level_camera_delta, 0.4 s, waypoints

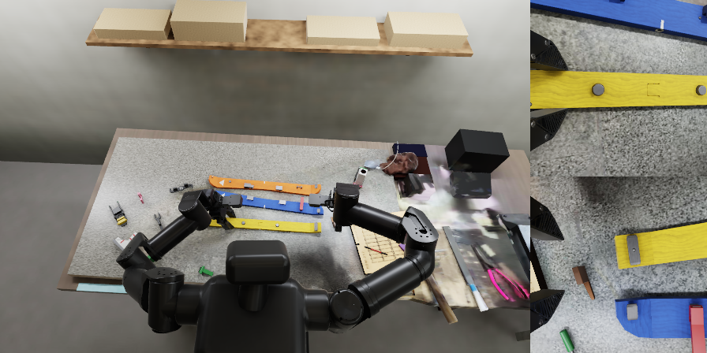R 314 1271 560, 13 99 1, 20 -4 98, 57. L -149 1326 587, 34 94 -2, -7 1 -100, 44. Camera 1344, 0 85 53, 100 0 0

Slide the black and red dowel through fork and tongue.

R617502409496519506501 L500500500500500500456
